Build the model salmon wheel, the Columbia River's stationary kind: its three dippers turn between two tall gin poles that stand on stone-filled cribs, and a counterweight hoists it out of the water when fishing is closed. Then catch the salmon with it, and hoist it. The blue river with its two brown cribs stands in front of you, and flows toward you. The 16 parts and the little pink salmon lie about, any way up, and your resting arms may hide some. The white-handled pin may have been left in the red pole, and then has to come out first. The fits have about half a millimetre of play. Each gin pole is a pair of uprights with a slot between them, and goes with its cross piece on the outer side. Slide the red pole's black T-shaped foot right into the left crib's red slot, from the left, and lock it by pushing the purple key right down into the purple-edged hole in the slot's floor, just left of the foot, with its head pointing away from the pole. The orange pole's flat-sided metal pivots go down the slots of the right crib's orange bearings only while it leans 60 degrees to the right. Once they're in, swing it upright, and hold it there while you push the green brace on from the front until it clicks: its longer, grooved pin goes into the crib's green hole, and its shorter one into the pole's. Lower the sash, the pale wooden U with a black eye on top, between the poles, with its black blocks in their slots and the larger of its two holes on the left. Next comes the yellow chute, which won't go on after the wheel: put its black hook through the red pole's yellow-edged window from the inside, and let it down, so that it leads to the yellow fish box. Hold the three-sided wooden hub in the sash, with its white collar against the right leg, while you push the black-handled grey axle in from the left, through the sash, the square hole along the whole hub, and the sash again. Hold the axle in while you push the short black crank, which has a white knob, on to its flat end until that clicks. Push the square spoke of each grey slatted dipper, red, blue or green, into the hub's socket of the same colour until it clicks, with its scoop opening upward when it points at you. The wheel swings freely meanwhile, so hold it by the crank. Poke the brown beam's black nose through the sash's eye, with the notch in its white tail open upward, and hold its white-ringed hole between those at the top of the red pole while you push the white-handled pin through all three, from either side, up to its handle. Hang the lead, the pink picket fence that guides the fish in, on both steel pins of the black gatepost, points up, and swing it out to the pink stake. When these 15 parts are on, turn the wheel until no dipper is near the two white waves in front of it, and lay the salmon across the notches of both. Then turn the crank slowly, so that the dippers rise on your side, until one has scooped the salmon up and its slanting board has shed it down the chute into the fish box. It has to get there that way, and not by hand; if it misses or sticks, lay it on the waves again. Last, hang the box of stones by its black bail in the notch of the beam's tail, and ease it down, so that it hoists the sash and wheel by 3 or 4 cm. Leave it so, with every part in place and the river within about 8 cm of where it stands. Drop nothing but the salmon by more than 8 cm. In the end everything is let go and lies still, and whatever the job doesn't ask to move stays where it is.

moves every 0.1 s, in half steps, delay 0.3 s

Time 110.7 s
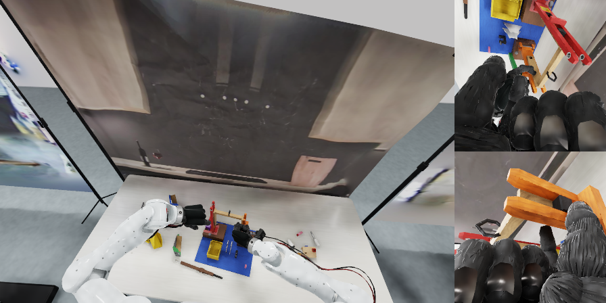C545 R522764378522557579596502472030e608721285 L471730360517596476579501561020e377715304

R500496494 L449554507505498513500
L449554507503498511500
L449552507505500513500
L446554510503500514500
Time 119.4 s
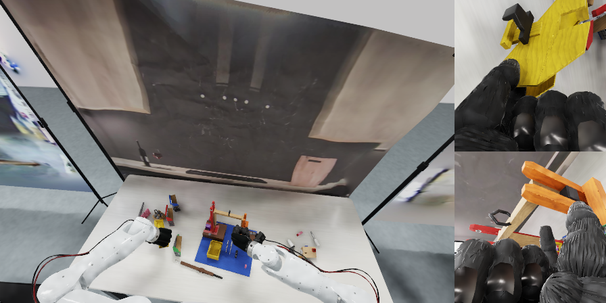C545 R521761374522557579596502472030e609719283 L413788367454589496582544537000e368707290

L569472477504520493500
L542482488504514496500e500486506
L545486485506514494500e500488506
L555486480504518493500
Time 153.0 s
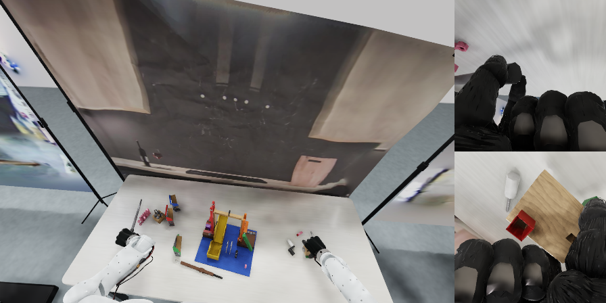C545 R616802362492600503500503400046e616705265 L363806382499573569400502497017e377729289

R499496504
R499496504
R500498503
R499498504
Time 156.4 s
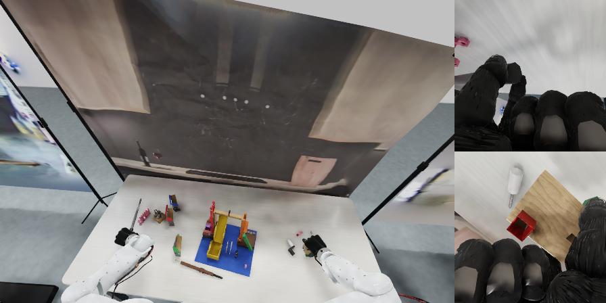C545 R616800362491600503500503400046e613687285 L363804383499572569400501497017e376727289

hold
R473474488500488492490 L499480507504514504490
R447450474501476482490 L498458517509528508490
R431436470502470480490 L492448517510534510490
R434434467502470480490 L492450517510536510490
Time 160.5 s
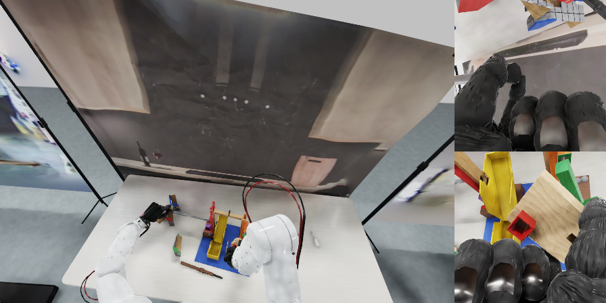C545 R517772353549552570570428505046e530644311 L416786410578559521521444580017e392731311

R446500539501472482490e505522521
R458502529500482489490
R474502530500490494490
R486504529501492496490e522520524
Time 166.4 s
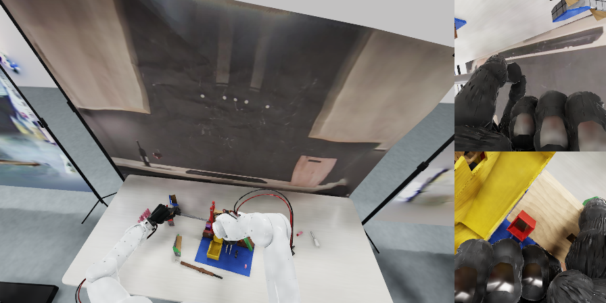C545 R511787386531542585510409541046e536672330 L427786407578560520521445581017e386729306

L513500495
L513500495
L514500497
L514500497
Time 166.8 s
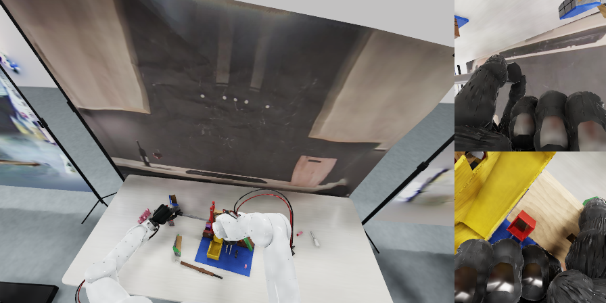C545 R511787385531542585510409541046e536672330 L430786407578560520521445581017e386729306

Re510506504 L514500497
Re511506503 L513500495
L513500495
L513500495
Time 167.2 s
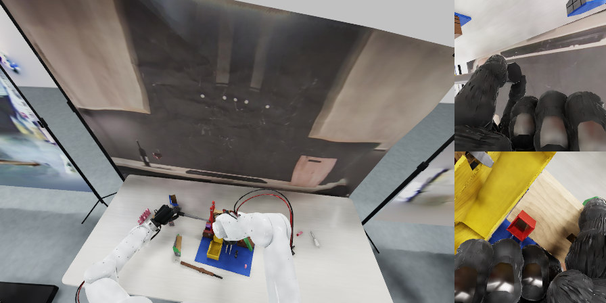C545 R511787386531542585510409541046e536672330 L432786406578560520521445581017e385729305

L515500495
L514500497
L514500497
L515498495
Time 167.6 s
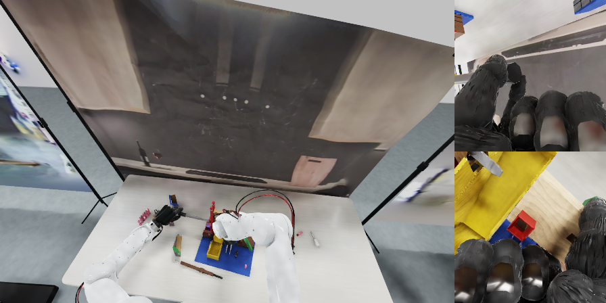C545 R511787386531542585510409541046e538673330 L435786405578560520521445581017e385729305

L515498495
L514498497
L514500497
L514498497
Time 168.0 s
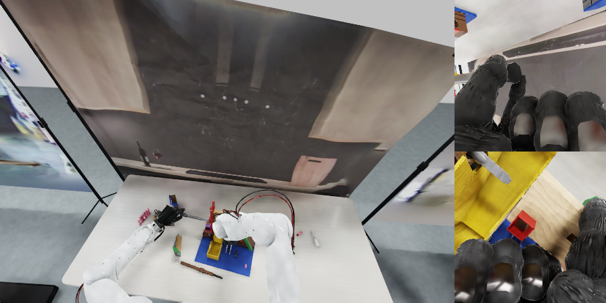C545 R511787385531542585510409541046e538673330 L437786405578560520521445581017e385729304

L514500497
L515500495
L514500497
L515498495
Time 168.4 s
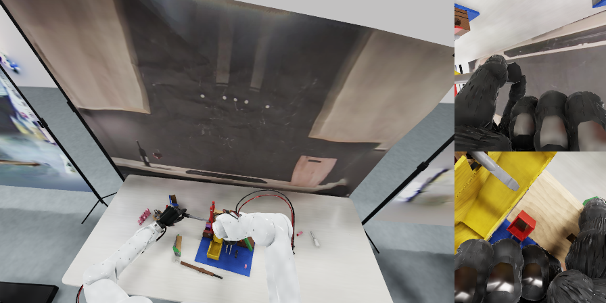C545 R511787385531542585510409541046e538673330 L440786404578560520521445581017e385729304

L515500495
L514500497
L514500497
L515500495
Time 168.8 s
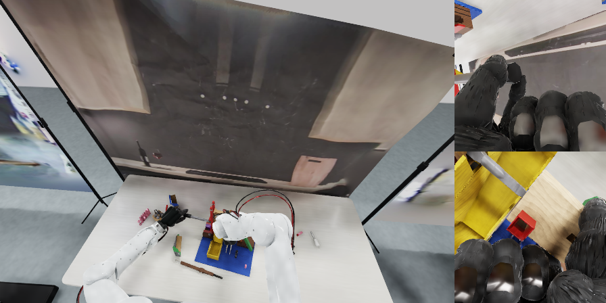C545 R511787385531542585510409541046e538673330 L442786404578560520521445581017e384729304

L517500494
L515500495
L517500497
L515500495
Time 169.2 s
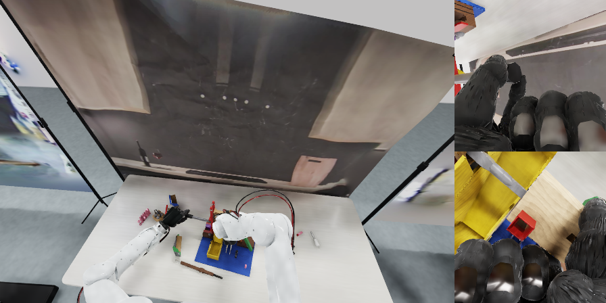C545 R511787385531542585510409541046e538673330 L445786403578560520521445581017e384729304

L518500495
L518500495
L517500497
L518500495
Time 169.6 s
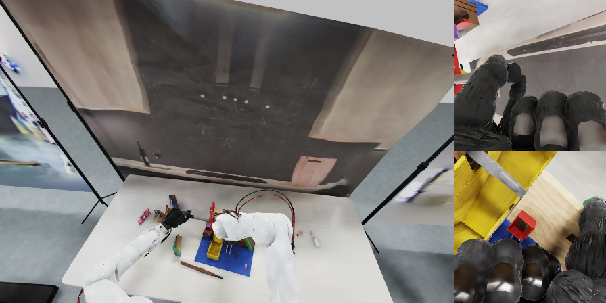C545 R511787385531542585510409541046e538673330 L447786402577560520521445581017e384730304

L518500495
L517500494
L518500495
L520500494
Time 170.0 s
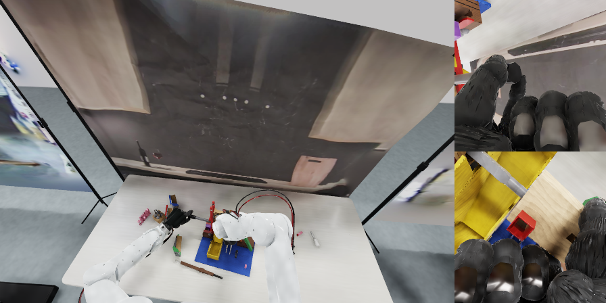C545 R511787385531542585510409541046e538673330 L449786402577560521521445581017e385730304

L518500495
L520500494
L520500494e504512496
L520500494e503512494
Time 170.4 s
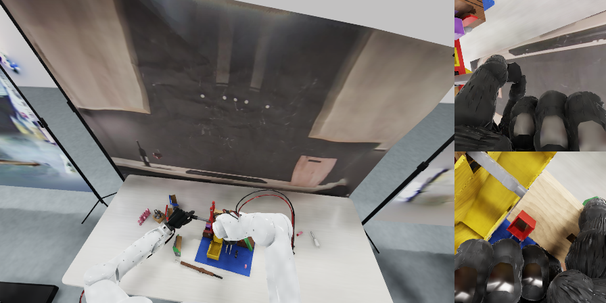C545 R511787385531542585510409541046e538673330 L452786401577560521521445581017e385730303

L518500495
L520500494
L518498495
L518498495
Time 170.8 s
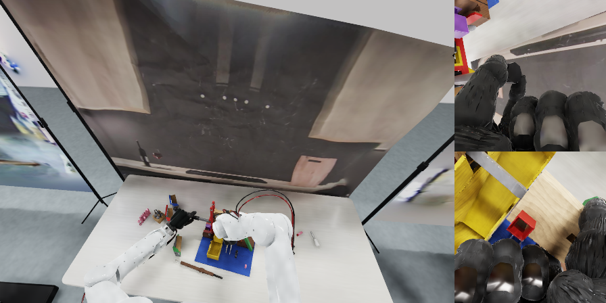C545 R511787385531542585510409541046e538673330 L454786400577560520521445581017e385731303

L518500495
L518500495
L518500495
L520500494
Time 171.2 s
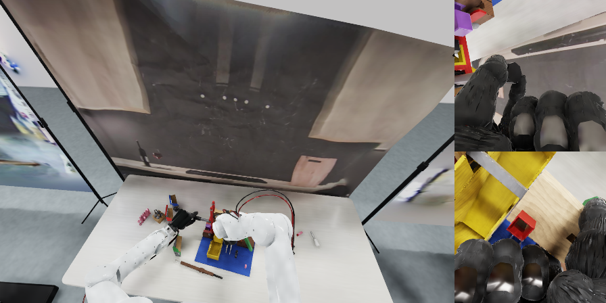C545 R511787385531542585510409541046e538673330 L457786400577560520521445581017e386732303

L520500494
L520500494
L520500494
L520500494
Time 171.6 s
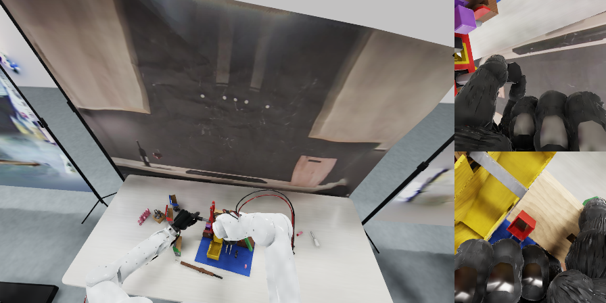C545 R511787385531542585510409541046e538673330 L459786399577560521521445581017e386732303

L520500494
L520500494
L518500493
L513500495
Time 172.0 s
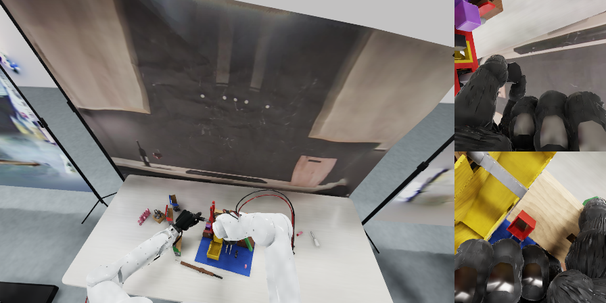C545 R511787385531542585510409541046e538673330 L462786399578560521521445581017e387733303

L508500497
L506500497
L506500497
L506500497
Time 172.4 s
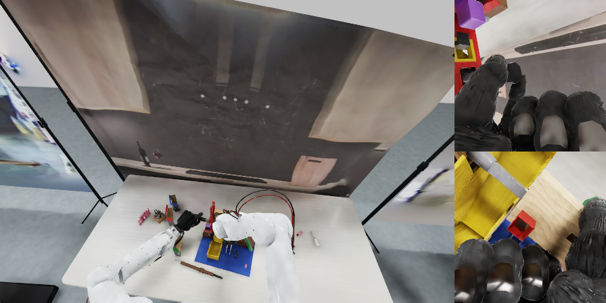C545 R511787385531542585510409541046e538673330 L464786398578560521521445581017e387733303

L506500497
L506500497
L506500497
L504500498
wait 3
R500500500500500500522
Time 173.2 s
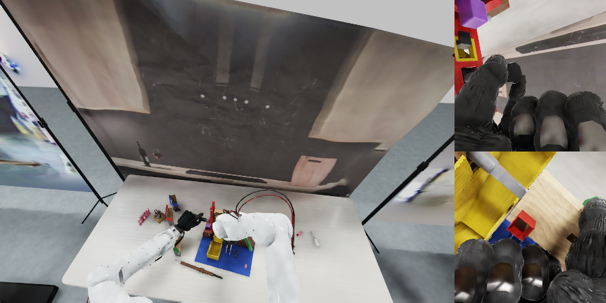C545 R511787385531542585510409541046e538673330 L465786398578560520521445581017e387733303

R500500500500500500522
R500500500500500500517
hold
hold
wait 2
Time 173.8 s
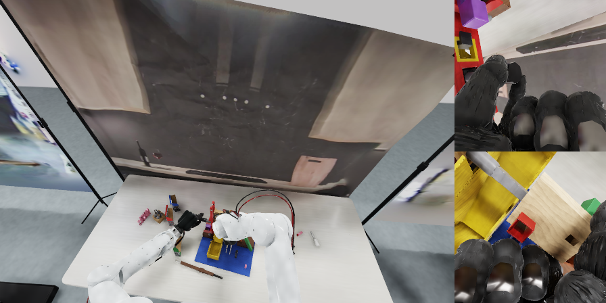C545 R511787385531542585510409541059e538673330 L465786398578560520521445581017e387733303

R498498496 L504500498
R496496490 L510500498
R497494489 L510500498
R497494489 L513500495
R497494489 L513502495
R498494490 L515502495
R498494490 L514502494
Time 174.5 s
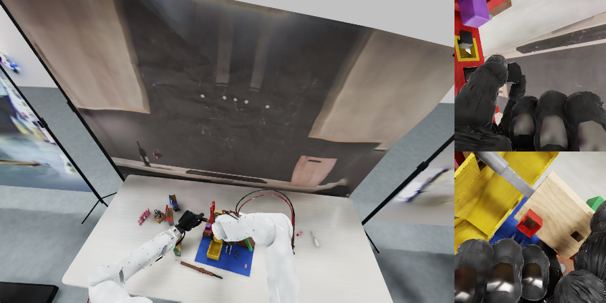C545 R510786384531542585510409541059e538672330 L466786398578560520521445581017e387734303

R498492487 L514502494
R497494489 L514502494
R497494489 L514502494
R497492489 L514502494
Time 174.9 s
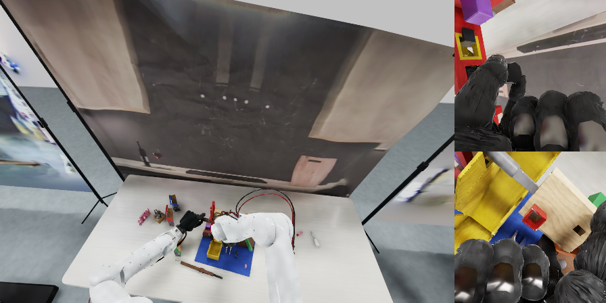C545 R510785382531542585510409541059e538671329 L468786398578559520521445581017e388734304

R498494490 L514502494
R498494490 L514502494
R498494487 L515502493
R497494489 L515502493
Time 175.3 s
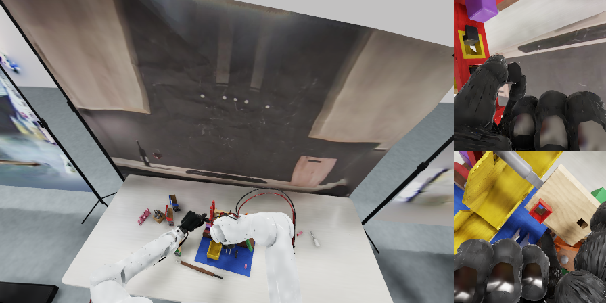C545 R509784380531542585510409541059e538669329 L470786397578559520521445581017e388734304

R498494490 L517502491
R497492489 L515502493
R497494489 L515502493
R500496494 L510502496
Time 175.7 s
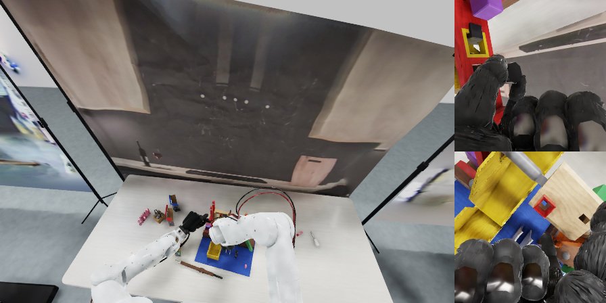C545 R508783377531542585510409541059e538668329 L472786397578560520521445581017e389735304

L504502496
L503502497
L503502497
L503502497
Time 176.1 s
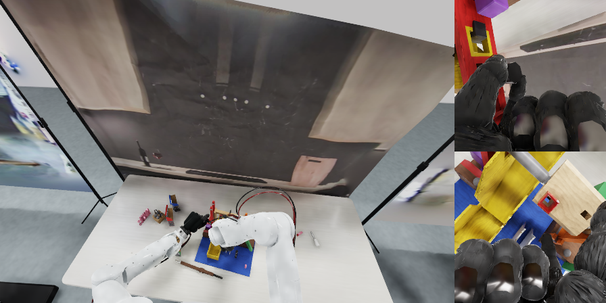C545 R507782376531542585510409541059e538667328 L473786396578559520521445581017e389735304

L503502497
L503502497
L503502497
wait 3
R495478479500502500491
R492458459500502500491
R485446449
R489464471
R511472477500512511500
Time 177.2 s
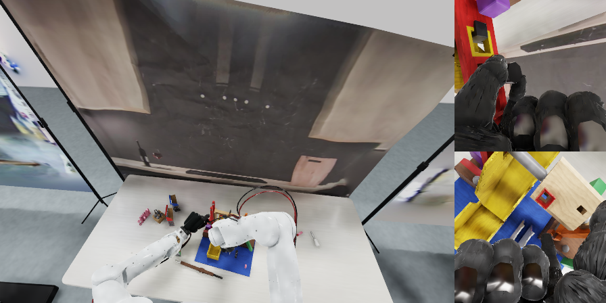C545 R508780373532542585510409541056e539665327 L474786396578560520521445581017e389735304

R532470472499524518500
R543476478498530523500e565472482
R544486489498530523500e559480482
R552492500500530520500
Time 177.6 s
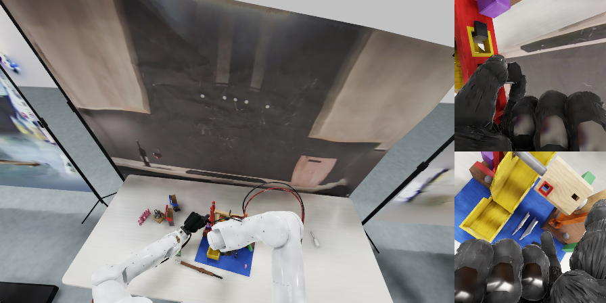C545 R508772366535544583517410540053e544659324 L474786396578560520521445581017e389735304

R554498502499530521500
R552500500498530523500
R552500500498532523500
R552500500496532521500 L500500500486498503490
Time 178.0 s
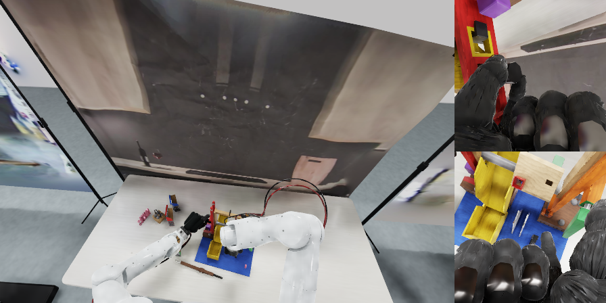C545 R517770364545551574539415535053e558657321 L474786396578560520521445581017e389735304

R552502500496532521500 L500500500470498508490
R552500503499532521500 L500498500463500509490
R554500502499532521500 L500498500463502509490
R552500500498530523500 L500498500463502509490
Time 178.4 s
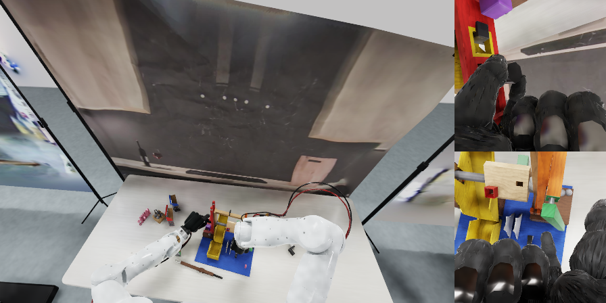C545 R527770364551560562558423526053e573658317 L474787396577562517521451585017e389734304

R552502500498530523500 L499498501465500511490
R552502500499532521500 L499498501466500509490
R552500500499532521500e547510459 L497498500465500508490
R551500502498532523500e546512458 L499498501463500509490
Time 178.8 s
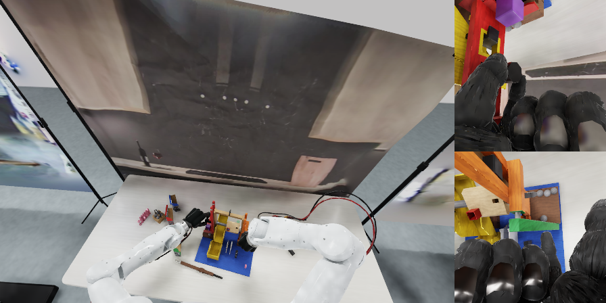C545 R538770365554568549574433512053e585661311 L474787396572569499523477594017e387729307

R554500502499532521500 L500498503465500511490
R555500503499532521500 L500500503465500511490
R554500502499532521500 L499500501463500509490
R554500504499532521500 L499500501463500509490
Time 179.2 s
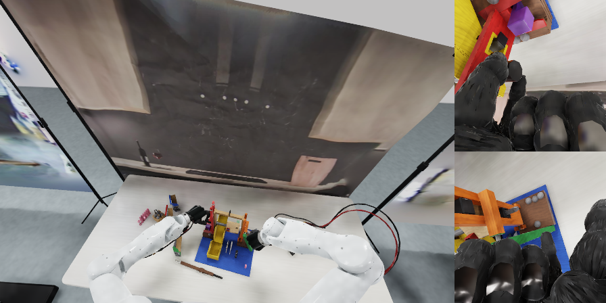C545 R547770364552577536584446495053e596664302 L474786396568571481524503597016e388726311

R552500503498532523500 L499500504463500509491e536500532
R554502504499532524500 L499500504463500509491e540500533
R554504504500532523500 L499500504465498508491
R554510502499532521500 L499500504465500508491
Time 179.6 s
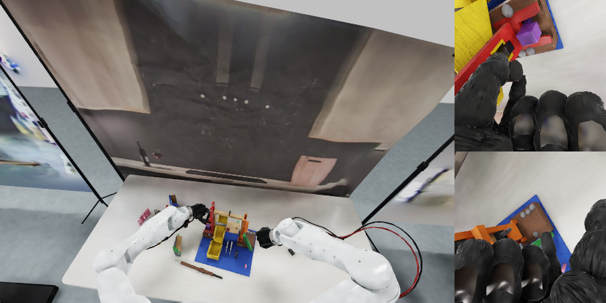C545 R558770364546585524588459477053e604669293 L474787396563568463523530593015e393724317

R554514502499532521500 L499500504463500509491
R554526502499532521500 L499500504479500508491
R554534502498532523500 L500498506
R554550499496532521500
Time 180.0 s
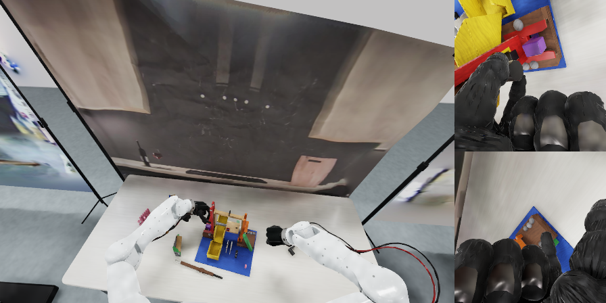C545 R568771365537592514586472458053e611675284 L474787396559560446520554582015e401723324

R554560499498532520500
R535544495497520511500
R532544495497516511500
R534552502499520516500
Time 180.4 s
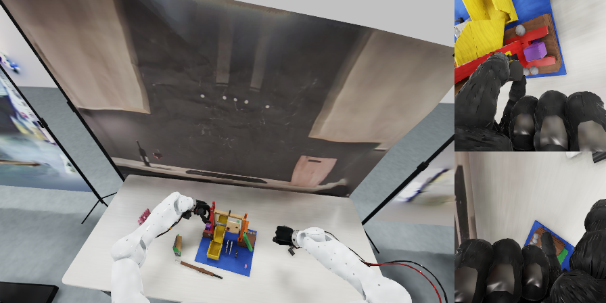C545 R578778366524597507578485439053e614682279 L474787396557558442519560578015e406722326

R538556498497520511500
R535558495496518510500
R535556498497520511500
R537554496497518511500
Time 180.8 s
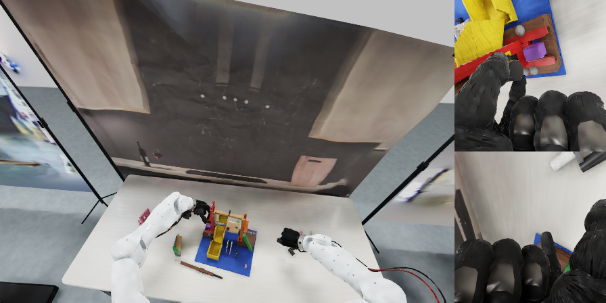C545 R584787366514599503570492429053e614686281 L474787396557558442519560578015e406722326

R520534497497510506500
R516528498499508504500
R514526503500508506500
R518528498499508504500
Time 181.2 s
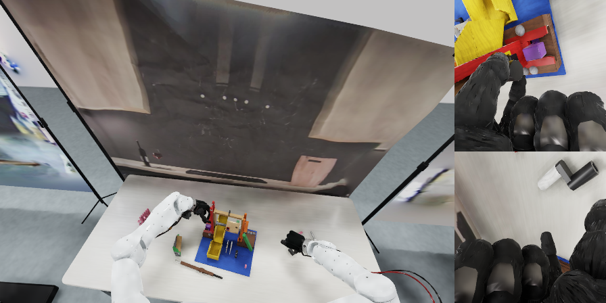C545 R591796365506600500560497420053e613689285 L474787396557558442519560578015e406722327

R513524498499506504500
R508518500500506503500
R508516500500506503500
R508514500
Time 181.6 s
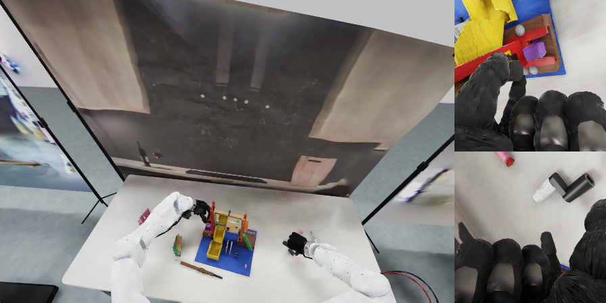C545 R593801365502600499556499417053e612692287 L474787396557558442519560578015e406722327

R510514501500504503500
R507514501
R504510501499502501500
R501506501
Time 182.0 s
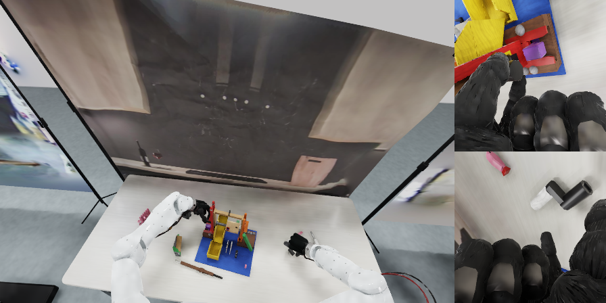C545 R595804365499600499552500415053e612693288 L474787396557558442519560578015e406722327

hold
hold
hold
hold
